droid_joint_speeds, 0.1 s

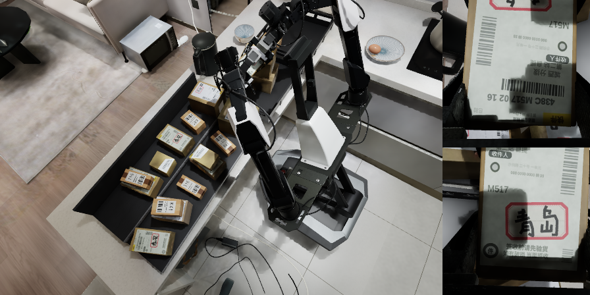R joints 46 98 -114 41 4 -63, 380 -23 252, 34 69 -64, 88 -1 47, 78. L joints -46 97 -113 42 -3 62, 382 41 251, 34 -68 -64, -89 -3 -45, 77. Camera -2 564 929, 33 -28 -90, -79 -60 -11

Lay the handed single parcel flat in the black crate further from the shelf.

[0.00, 0.00, 0.01, -0.01, -0.01, 0.00, 0.64, 0.00, 0.00, 0.00, 0.00, 0.00, 0.00, 0.09]
